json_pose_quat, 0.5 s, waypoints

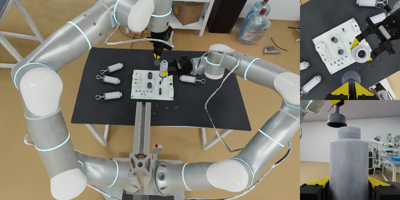R 567 -53 244, -18 98 0, 98 18 0, 43. L 537 -13 382, -1 0 -100, -49 -87 0, 6. Camera -95 20 1034, 49 0 -87, 4 -100 3
{"right": {"position": [0.567, -0.053, 0.244], "rotation": [0.542, -0.454, -0.544, -0.452], "gripper": 0.043}, "left": {"position": [0.537, -0.013, 0.382], "rotation": [0.000, 0.967, -0.256, -0.003], "gripper": 0.006}}

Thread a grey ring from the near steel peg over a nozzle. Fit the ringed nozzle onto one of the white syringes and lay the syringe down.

{"right": {"position": [0.567, -0.052, 0.245], "gripper": 0.028}, "left": {"position": [0.546, -0.035, 0.388], "rotation": [0.001, 0.967, -0.254, -0.002], "gripper": 0.000}}
